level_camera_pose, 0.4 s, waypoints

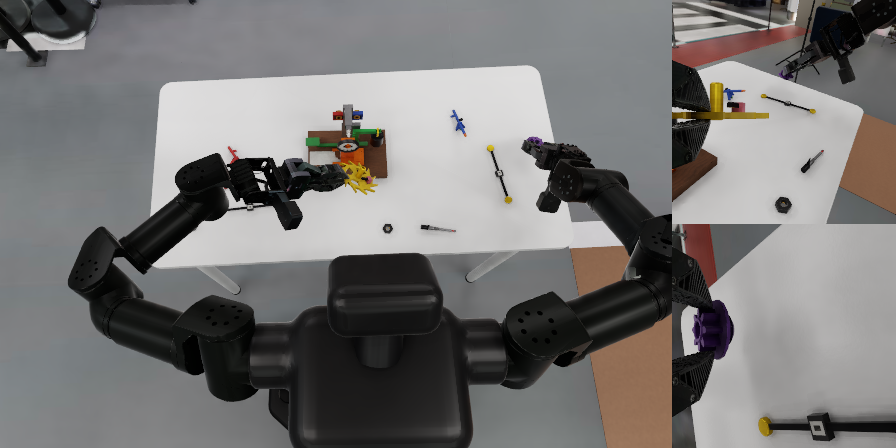R 560 1183 612, 5 73 68, -99 -5 13, 38. L 11 1026 441, 83 51 24, -40 83 -39, 6. Camera 1250, -1 95 30, 100 1 0
R640796403505573568401495513038 L503757360583551524460583461006

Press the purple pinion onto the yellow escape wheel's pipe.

R604781395469577555407464498000 L503757360583551524460583461000
